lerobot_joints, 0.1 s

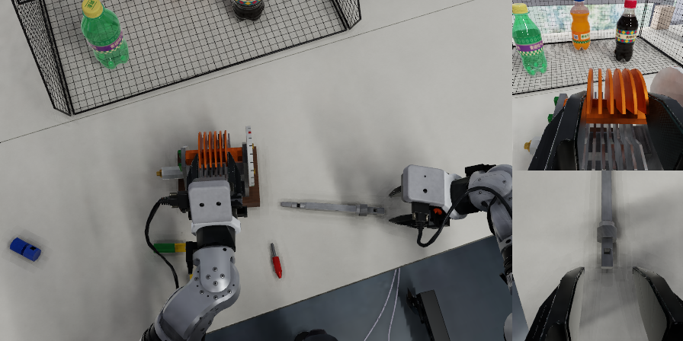R joints -39 -69 35 28 32 -4 75, 280 -224 41, 16 66 -74, 97 -24 0, 35. L joints -32 13 -25 -28 -35 45 47, 364 33 141, 98 -11 -16, -11 -99 1, 38. Camera 87 22 917, 31 -5 -95, -17 -99 0
{"right_j1.pos": -38.9, "right_j2.pos": -68.8, "right_j3.pos": 35.3, "right_j4.pos": 28.2, "right_j5.pos": 32.3, "right_j6.pos": -4.1, "right_j7.pos": 75.2, "right_grip.pos": 43, "left_j1.pos": -31.9, "left_j2.pos": 13.5, "left_j3.pos": -24.9, "left_j4.pos": -27.7, "left_j5.pos": -35.0, "left_j6.pos": 44.9, "left_j7.pos": 47.5, "left_grip.pos": 47}

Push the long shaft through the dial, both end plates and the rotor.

{"right_j1.pos": -38.9, "right_j2.pos": -68.8, "right_j3.pos": 35.3, "right_j4.pos": 28.2, "right_j5.pos": 32.3, "right_j6.pos": -4.1, "right_j7.pos": 75.2, "right_grip.pos": 42, "left_j1.pos": -31.6, "left_j2.pos": 13.6, "left_j3.pos": -25.2, "left_j4.pos": -27.4, "left_j5.pos": -35.2, "left_j6.pos": 45.2, "left_j7.pos": 47.3, "left_grip.pos": 0}
